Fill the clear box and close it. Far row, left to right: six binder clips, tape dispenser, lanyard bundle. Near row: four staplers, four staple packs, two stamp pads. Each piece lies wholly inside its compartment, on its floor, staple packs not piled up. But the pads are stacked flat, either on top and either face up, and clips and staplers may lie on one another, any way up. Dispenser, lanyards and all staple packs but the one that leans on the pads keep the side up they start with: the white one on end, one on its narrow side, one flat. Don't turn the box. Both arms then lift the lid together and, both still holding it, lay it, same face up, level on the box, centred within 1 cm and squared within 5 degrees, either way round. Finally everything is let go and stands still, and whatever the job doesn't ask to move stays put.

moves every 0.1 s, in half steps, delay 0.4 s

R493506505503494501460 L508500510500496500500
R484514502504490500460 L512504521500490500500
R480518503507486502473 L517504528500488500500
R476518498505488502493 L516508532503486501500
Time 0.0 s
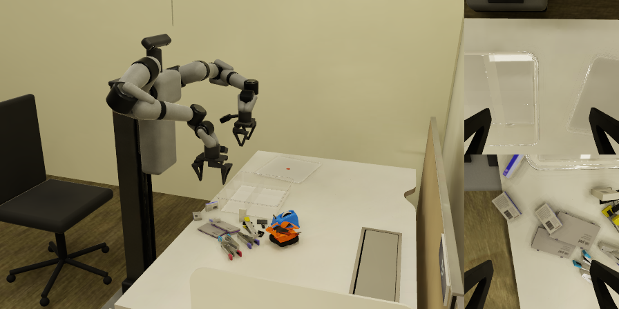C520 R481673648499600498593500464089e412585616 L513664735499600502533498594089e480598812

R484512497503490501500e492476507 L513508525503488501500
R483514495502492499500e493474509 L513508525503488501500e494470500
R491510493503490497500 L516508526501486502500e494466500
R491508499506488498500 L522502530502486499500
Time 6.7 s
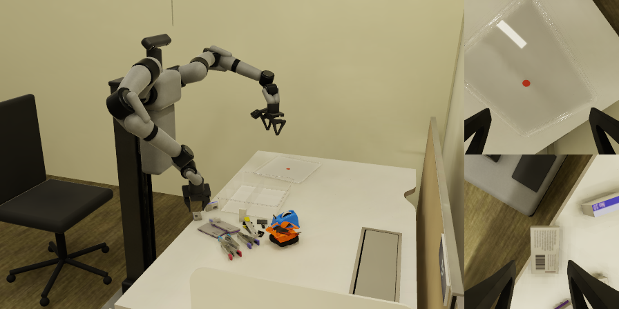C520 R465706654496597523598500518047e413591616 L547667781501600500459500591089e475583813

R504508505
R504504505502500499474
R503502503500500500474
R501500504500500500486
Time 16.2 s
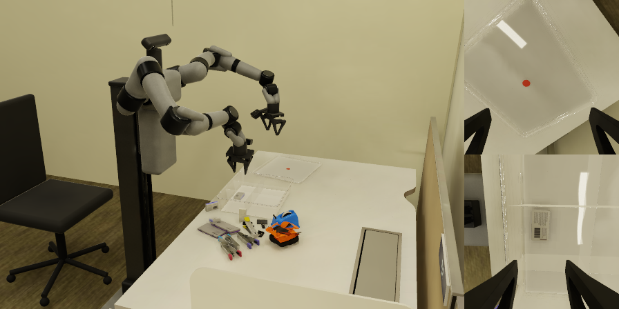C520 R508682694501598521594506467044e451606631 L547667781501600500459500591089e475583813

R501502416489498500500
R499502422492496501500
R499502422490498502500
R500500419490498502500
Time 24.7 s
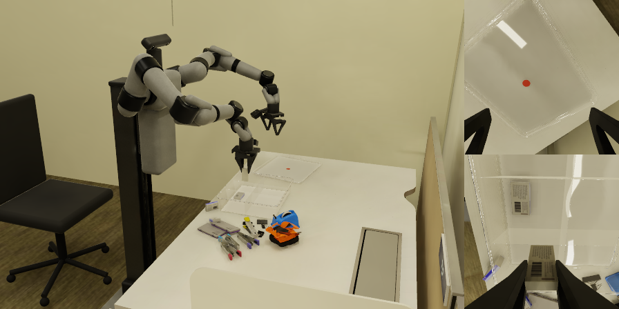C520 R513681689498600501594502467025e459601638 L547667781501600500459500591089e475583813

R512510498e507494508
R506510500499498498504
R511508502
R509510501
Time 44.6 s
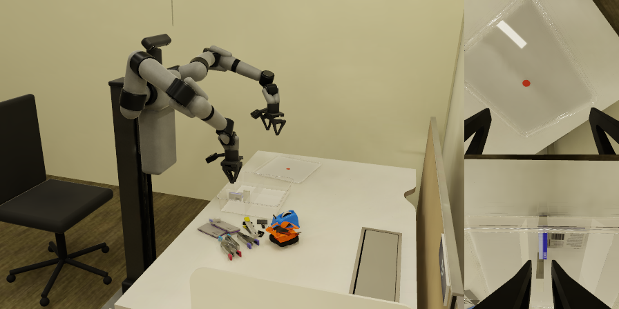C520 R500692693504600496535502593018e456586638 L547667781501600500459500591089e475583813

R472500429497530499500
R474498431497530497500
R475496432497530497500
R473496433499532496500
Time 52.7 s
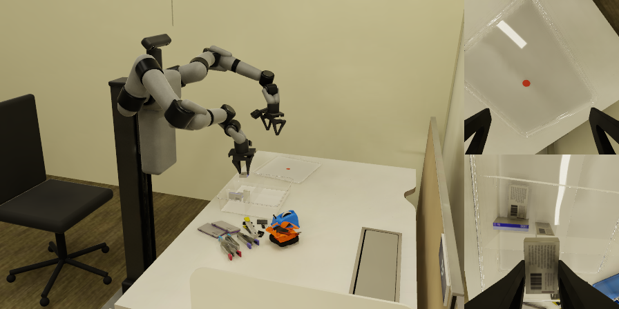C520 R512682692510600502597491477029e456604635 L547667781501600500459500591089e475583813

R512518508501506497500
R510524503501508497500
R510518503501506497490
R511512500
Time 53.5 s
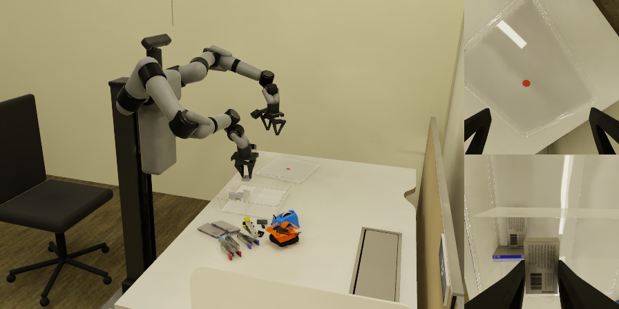C520 R515690697508599507595494468029e458614639 L547667781501600500459500591089e475583813

R505510502
R505508502499500498504
R504504500
R506502500
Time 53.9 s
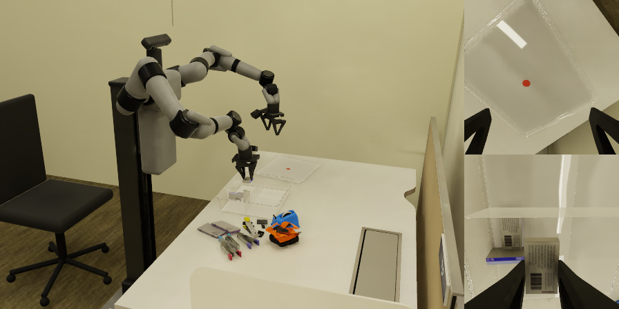C520 R516691697510599506594492467029e459614640 L547667781501600500459500591089e475583813

R506500500499500496490
R506500500
R504500500499500498504
hold
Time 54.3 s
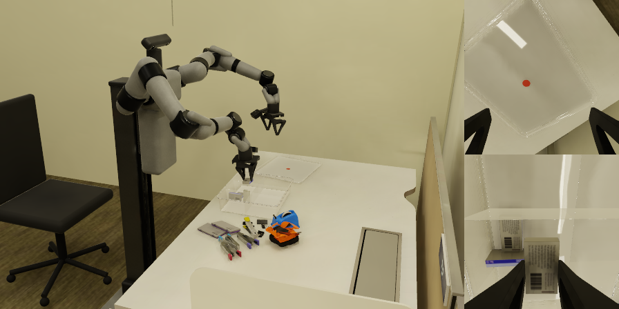C520 R516692697510599506594493467029e459614640 L547667781501600500459500591089e475583813

hold
R502500499499500498490
hold
R500500500500500500504
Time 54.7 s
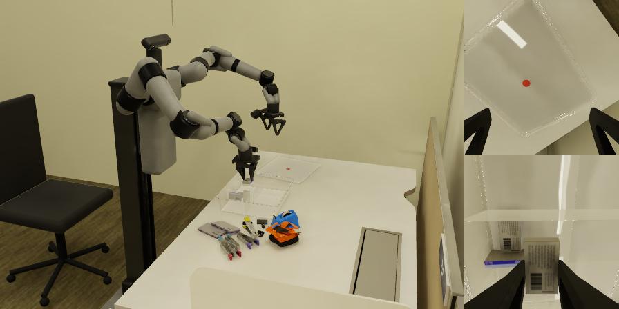C520 R516692697510599506594492467029e459614640 L547667781501600500459500591089e475583813

hold
hold
R503516501500500500490
R503534503
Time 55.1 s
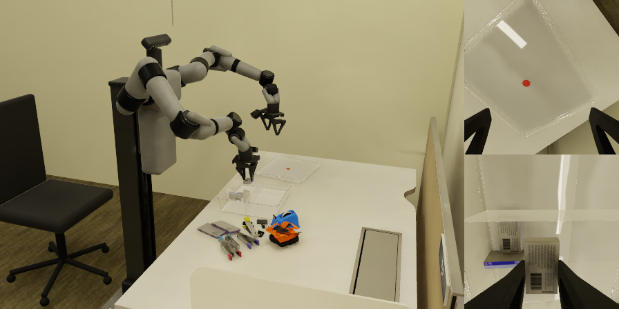C520 R516692697511599506594492467029e459615640 L547667781501600500459500591089e475583813

R503552503500500500504
R501560504
R501554504
R500546504500500500490
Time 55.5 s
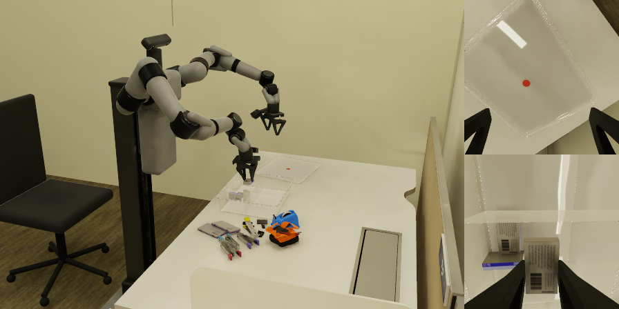C520 R517695697511599506594492467029e459616641 L547667781501600500459500591089e475583813

R501530504
R501522504501500497504
R503510501501500497514
R503504501500500500506
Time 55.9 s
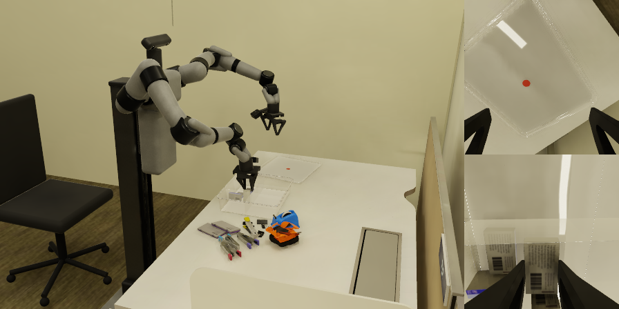C520 R517705697510599505594492467029e459621643 L547667781501600500459500591089e475583813

R504482499
R502464499
R502440499
R497430499
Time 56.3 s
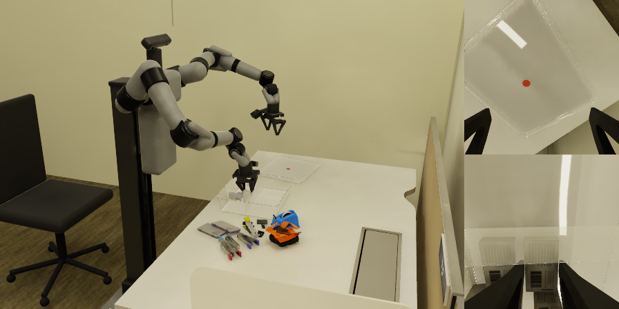C520 R517708698511599506594492466037e458623644 L547667781501600500459500591089e475583813

R499430492498498501500
R501430491498494501500
R496444482495488504540
R492456473493484505540
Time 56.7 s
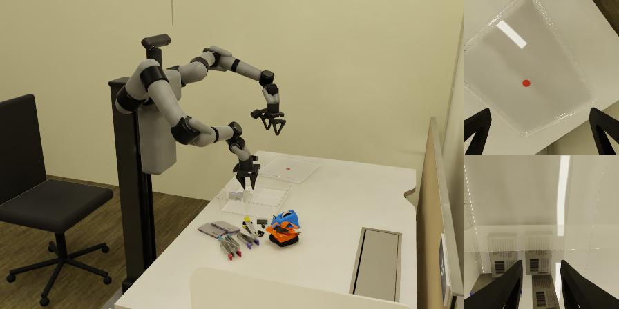C520 R517701699511599506594491468035e459620643 L547667781501600500459500591089e475583813

R485472461493480505527
R483480453492478503507
R480488435491476503500
R479494425489474504500
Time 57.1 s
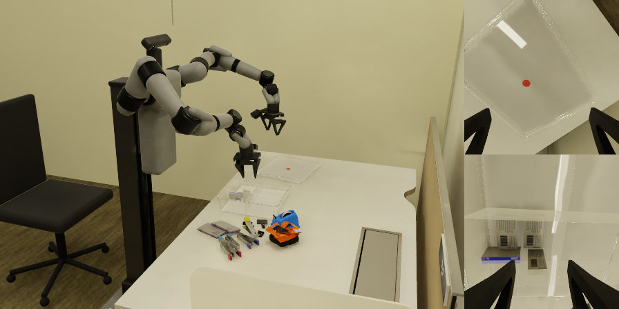C520 R517688697511599504596491474058e460609640 L547667781501600500459500591089e475583813

R479494420489472504500
R480494422489472504500
R479492425489472506500
R479494425489472506500
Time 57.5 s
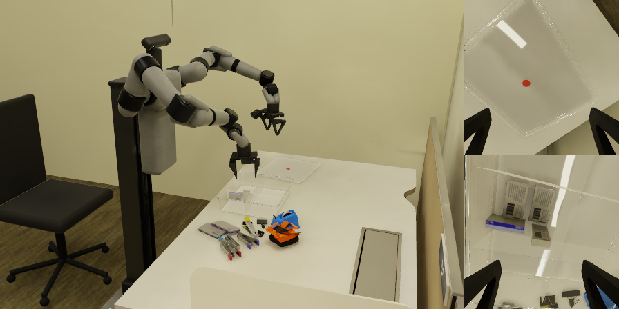C520 R513686688507600500599493491074e456598635 L547667781501600500459500591089e475583813

R478494423489472506500
R477496421489472506500
R478496418489472506500
R479496420490472508500
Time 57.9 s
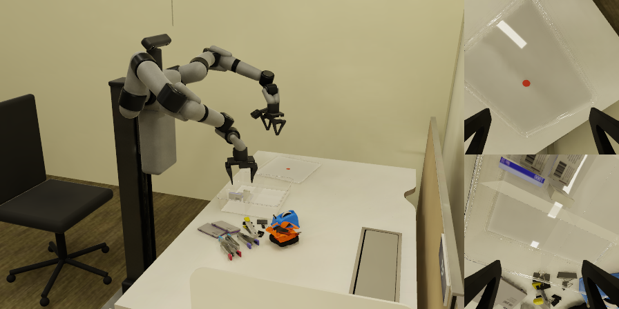C520 R509686674505600495599496513074e449588631 L547667781501600500459500591089e475583813

R477494421490474508500
R477494421490474508500
R477496421491472510500
R477496421491472510500
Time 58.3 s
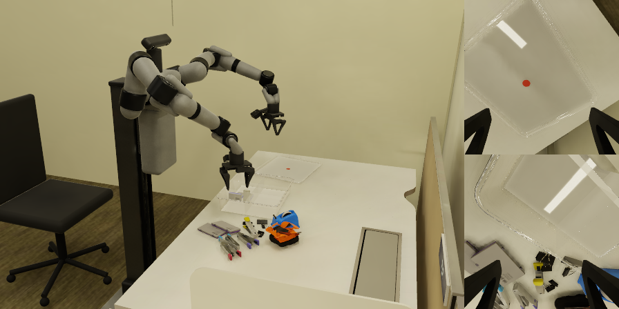C520 R504686661502600490594501535074e442582628 L547667781501600500459500591089e475583813

R476498424491474510500
R477500427491476510500
R488498455493486505500
R493506469497488503500
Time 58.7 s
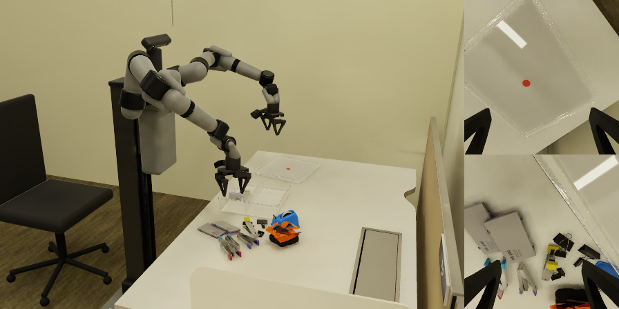C520 R499686645499599484582510556074e437577626 L547667781501600500459500591089e475583813

R493514470497484503500
R495512474497490503500
R493520488500494504500
R499524496500492504500
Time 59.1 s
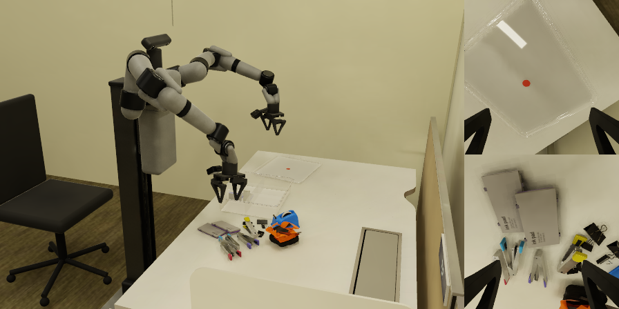C520 R496686636496598480575516565074e435576626 L547667781501600500459500591089e475583813

R499526496499490503500
R500518500501492502500
R498514501
R499514498
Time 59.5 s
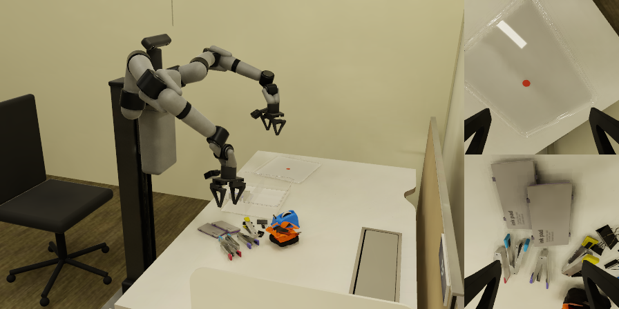C520 R495689631495597477570520569074e436577626 L547667781501600500459500591089e475583813

R502512499
R502512499
R503512501
R503512501
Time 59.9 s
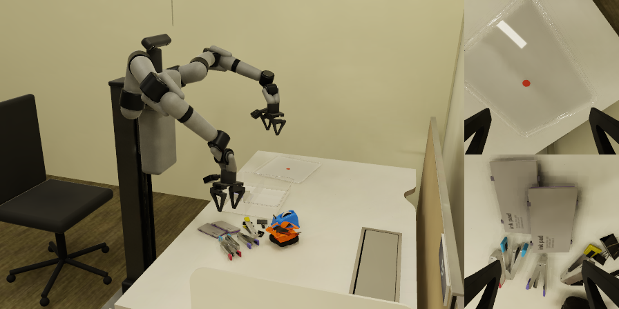C520 R495693631495597477566521572074e438580626 L547667781501600500459500591089e475583813

R503508501
R504502499
R503500497
R503500497
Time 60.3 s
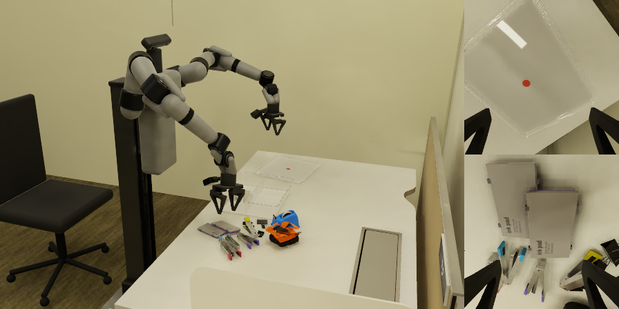C520 R494695631494597477566521572074e438581626 L547667781501600500459500591089e475583813

R504500499
R503500497
hold
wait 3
R500514500
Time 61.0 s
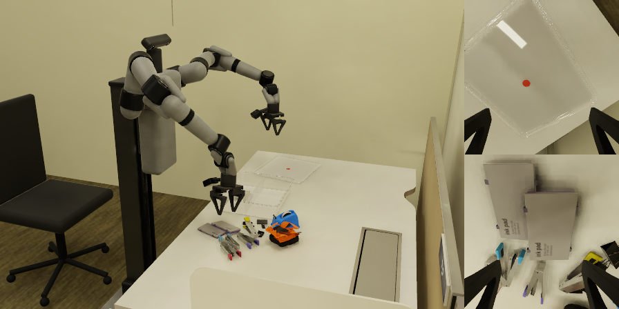C520 R494696631494597477566521572074e439582626 L547667781501600500459500591089e475583813

R500528500499498498500
R500542500
R498548501501496502500
R496544501
R498536505
R500526506
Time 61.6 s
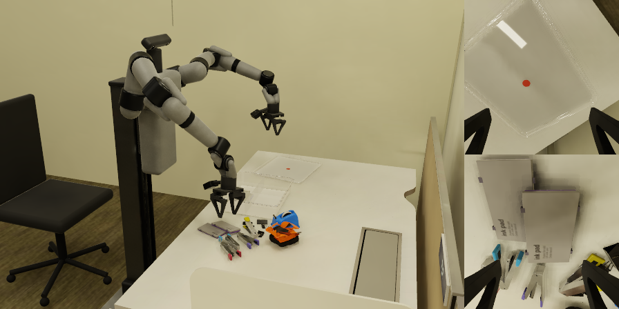C520 R495699631496597477566520572074e440584626 L547667781501600500459500591089e475583813

R499520503
R501512502
R501506502
R503502501499500498470
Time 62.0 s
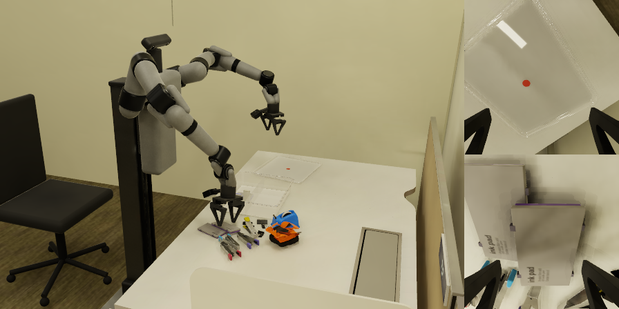C520 R494707630495597477565521573074e442589627 L547667781501600500459500591089e475583813

R503500501499500498470
R501500502500500500482
R501500502500500500490
R499500503501498502490
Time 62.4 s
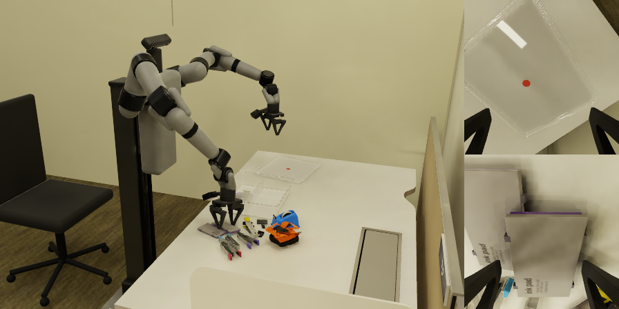C520 R494710630495597477565521573068e443591627 L547667781501600500459500591089e475583813

R499500503501500502490
R501490502
R498480501
R499460496
R497446499
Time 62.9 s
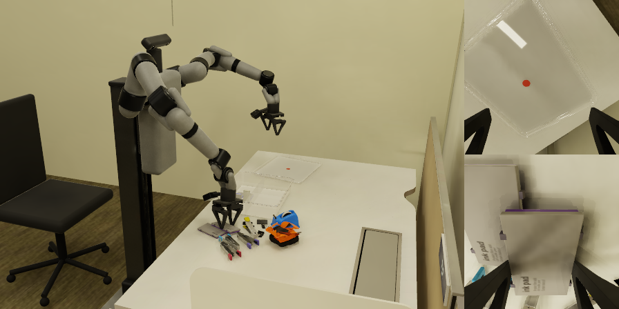C520 R494710630496597477565521573055e443591627 L547667781501600500459500591089e475583813

R497432492
R495424493
R496428495
R498436494
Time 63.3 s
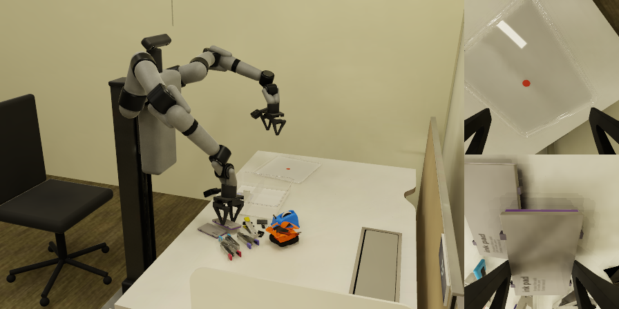C520 R495705631496597477565520574055e442588627 L547667781501600500459500591089e475583813

R494464496
R495486498
R493498498
R494498500
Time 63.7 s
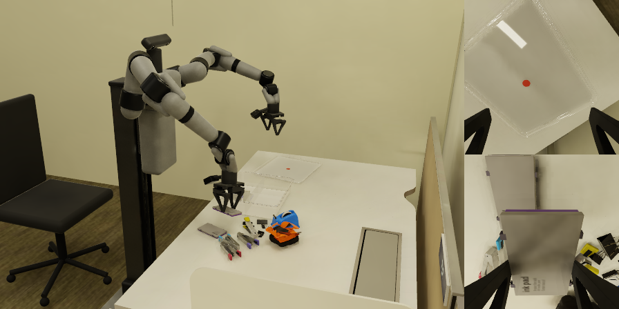C520 R496692631496597477565520574055e438579626 L547667781501600500459500591089e475583813

R494498500
R496500500
hold
hold
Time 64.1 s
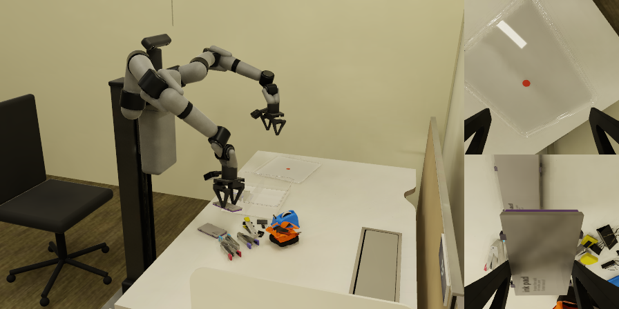C520 R496689630496597476565520573055e437577627 L547667781501600500459500591089e475583813

hold
R504490522504494499490
R510480543506488500490
R516474562510484498490
R519474563509486497490
R523478573509484497490
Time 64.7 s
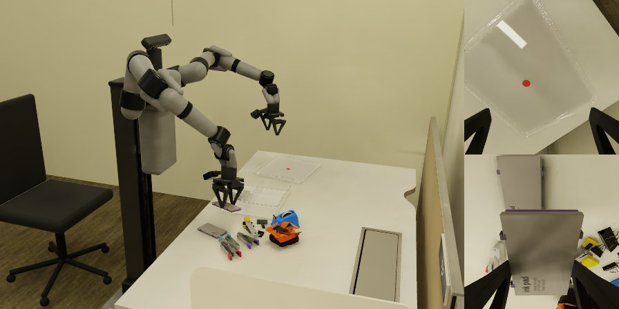C520 R495688631496597477565521574055e436576627 L547667781501600500459500591089e475583813

R523484575509484497490
R523492575511484496490
R521496575511484496490
R522498577511484496490
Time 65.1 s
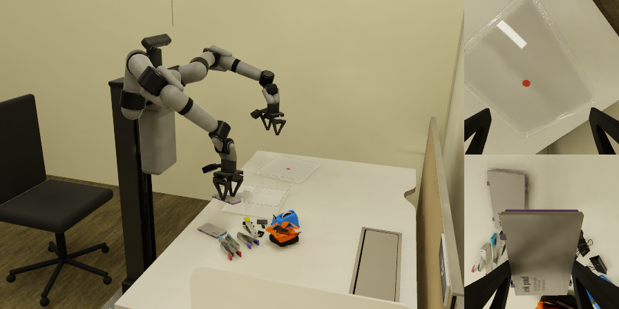C520 R496685641497598482558516580055e437575627 L547667781501600500459500591089e475583813

R521500580511482496490
R520502578511484496490
R521502573511484496490
R515502548508488497490
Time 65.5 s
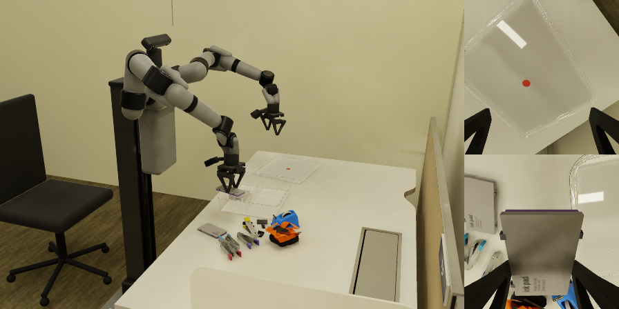C520 R500683656501599488549510587055e441575629 L547667781501600500459500591089e475583813

R514508538505490496490
R513516536505490496490
R512512527505494496490
R511516519505494496490
